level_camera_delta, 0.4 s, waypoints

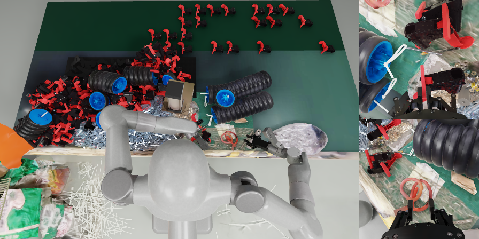R 389 1150 239, -68 56 48, 65 15 75, 27. L 89 1151 330, 25 90 35, -79 40 -47, 6. Camera 1281, -1 95 30, 100 1 0

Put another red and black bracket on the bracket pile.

R500500500500500500501 L419500487508539525494
